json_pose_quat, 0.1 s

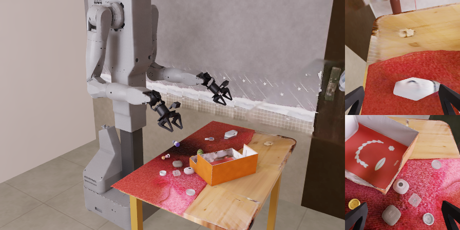R 593 -273 224, 78 -6 -63, 3 -99 13, 89. L 596 297 227, 78 10 -61, 2 -99 -14, 89. Base. Head 0 44. Camera 1530 -1571 884, -56 75 -34, 80 60 0
{"right": {"position": [0.593, -0.273, 0.224], "rotation": [0.055, 0.901, 0.042, 0.429], "gripper": 0.089}, "left": {"position": [0.596, 0.297, 0.227], "rotation": [0.066, -0.898, 0.020, -0.435], "gripper": 0.089}, "base": [0.000, 0.000, 0.000], "head": [0.000, 0.774]}

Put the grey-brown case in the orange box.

{"right": {"rotation": [0.054, 0.901, 0.043, 0.429], "gripper": 0.090}, "left": {"rotation": [0.066, -0.897, 0.020, -0.436]}, "base": [0.008, 0.005, 0.000]}
